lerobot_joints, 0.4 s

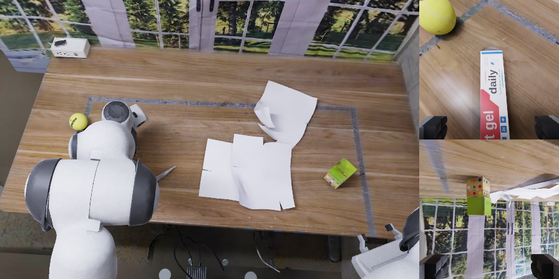R joints -34 27 -39 -154 90 74 50, 273 -479 140, 93 37 0, -37 93 0, 77. L joints -21 32 26 -128 -6 171 9, 584 331 70, 23 22 -95, 66 -75 -1, 78. Camera 68 -6 1128, 44 2 -90, 6 -100 0
{"right_j1.pos": -34.1, "right_j2.pos": 26.6, "right_j3.pos": -39.0, "right_j4.pos": -153.5, "right_j5.pos": 89.7, "right_j6.pos": 73.6, "right_j7.pos": 50.1, "right_grip.pos": 98, "left_j1.pos": -20.9, "left_j2.pos": 32.2, "left_j3.pos": 25.7, "left_j4.pos": -127.8, "left_j5.pos": -5.9, "left_j6.pos": 170.9, "left_j7.pos": 8.9, "left_grip.pos": 100}

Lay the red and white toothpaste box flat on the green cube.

{"right_j1.pos": -34.1, "right_j2.pos": 26.6, "right_j3.pos": -39.0, "right_j4.pos": -153.5, "right_j5.pos": 89.7, "right_j6.pos": 73.6, "right_j7.pos": 50.1, "right_grip.pos": 99, "left_j1.pos": -21.9, "left_j2.pos": 34.2, "left_j3.pos": 26.7, "left_j4.pos": -126.9, "left_j5.pos": -5.7, "left_j6.pos": 172.8, "left_j7.pos": 6.6, "left_grip.pos": 100}
